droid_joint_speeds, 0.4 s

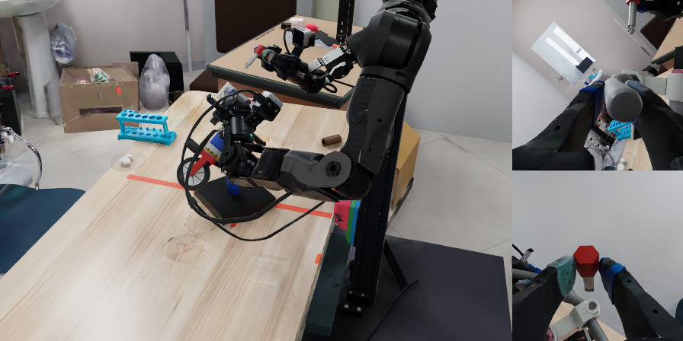R joints 21 49 -54 77 32 22 71, 304 -100 336, 44 70 56, 82 -57 7, 19. L joints -14 -40 32 82 13 -11 -56, 308 57 295, 37 -90 23, -53 -41 -74, 15. Camera -55 1004 776, 27 -79 -55, -95 -32 0

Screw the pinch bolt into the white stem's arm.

[0.00, 0.00, 0.00, 0.00, 0.00, 0.00, 0.00, 1.00, -0.26, -0.01, 0.09, -0.08, 0.00, -0.36, 0.01, 1.00]
